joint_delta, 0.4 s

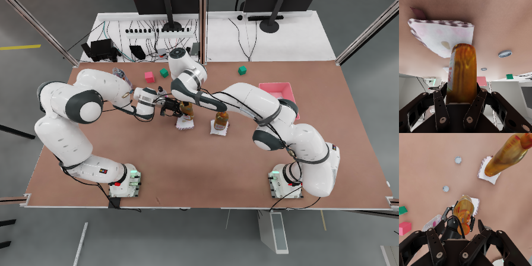R joints 62 48 -10 -51 9 101 124, 430 128 254, 1 4 -100, -94 -34 -3, 89. L joints -14 23 -15 -130 -91 131 -33, 434 116 119, -6 -86 -50, 100 -7 0, 72. Camera -96 14 1051, 36 1 -93, 0 -100 -1

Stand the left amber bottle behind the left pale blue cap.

R501289498111599768545499 L500500500500501500500460
